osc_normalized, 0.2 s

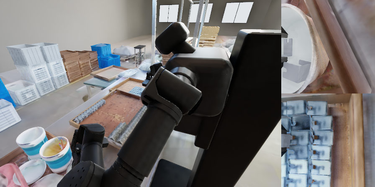R 340 -509 51, 0 -1 -100, 99 -10 0, 21. L 399 357 43, 19 38 -91, -89 46 0, 30. Camera -45 562 698, 36 -79 -50, -91 -41 0

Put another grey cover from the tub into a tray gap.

[-0.003, 0.000, -0.005, -0.014, 0.000, 0.002, 0.37, -0.002, 0.000, 0.073, 0.000, 0.000, 0.000, 1.00]
